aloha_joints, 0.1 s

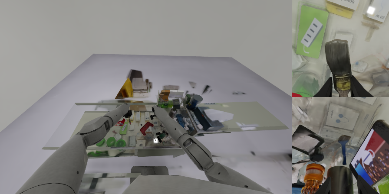R joints -26 -6 37 58 90 -15 81, 608 -116 88, 11 -36 -93, 96 30 0, 33. L joints 48 23 -80 -33 115 46 -33, 642 271 13, 0 0 -100, 28 -96 0, 21. Torso joints -63. Base. Camera 159 61 941, 66 0 -75, 0 -100 1
[0.829, 0.404, -1.388, -0.577, 2.015, 0.795, -0.575, 0.24, -0.449, -0.110, 0.652, 1.006, 1.563, -0.257, 1.411, 0.37, -0.063, 0.000, 0.000, 0.000]

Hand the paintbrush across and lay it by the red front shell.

[0.830, 0.398, -1.391, -0.564, 2.010, 0.796, -0.565, 0.44, -0.449, -0.110, 0.652, 1.006, 1.563, -0.257, 1.411, 0.37, -0.063, 0.000, 0.000, 0.000]
